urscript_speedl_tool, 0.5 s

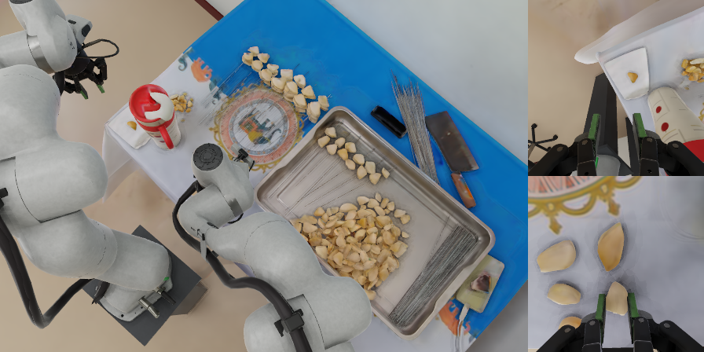R -126 1346 314, -1 100 -1, 74 0 -67, 27. L -460 1166 554, 7 98 -16, 92 0 39, 41. Camera 1363, 0 97 26, 100 0 0

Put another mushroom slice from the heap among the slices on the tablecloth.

speedl(in_tool([0.000, 0.002, -0.007, 0.00, 0.00, 0.00]), a=5) # right
rq_move(152) # right
speedl(in_tool([0.000, 0.000, 0.000, 0.00, 0.00, 0.00]), a=5) # left
rq_move(140) # left
